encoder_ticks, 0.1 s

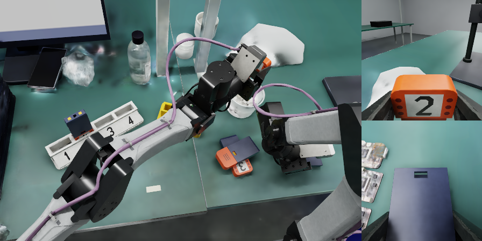R joints -3 101 37 -23 47 93, 237 -446 17, 0 -73 -68, -99 9 -10, 53. L joints -55 161 139 23 2 0, 435 -315 199, 55 -84 2, -84 -55 0, 53. Camera -1 -1 707, 49 -15 -86, -16 -98 8
2013,3199,2471,1791,2580,3105,53,1425,3877,3633,2304,2071,2048,53

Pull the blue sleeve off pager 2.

2010,3220,2451,1770,2611,3110,11,1420,3923,3553,2651,2060,2049,12
